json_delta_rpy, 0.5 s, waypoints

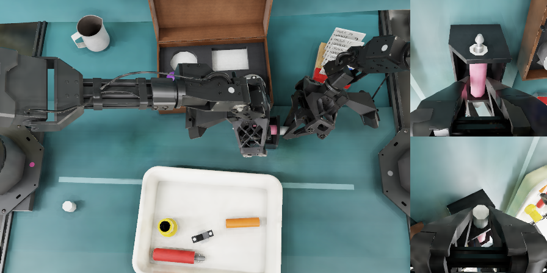R 89 -172 47, -42 50 -75, -87 2 50, 17. L 90 -109 57, 6 -30 -95, 100 0 6, 18. Camera -159 -11 792, 30 3 -95, 2 -100 -2

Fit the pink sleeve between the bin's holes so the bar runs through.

{"right": {"position": {"x": 0.0, "y": 0.6, "z": 1.0}, "rotation": {"roll": 0.2, "pitch": -0.1, "yaw": 0.1}, "grip": 0.00}, "left": {"position": {"x": 0.1, "y": -0.7, "z": 0.6}, "rotation": {"roll": -0.5, "pitch": 0.0, "yaw": 0.0}, "grip": 0.48}}
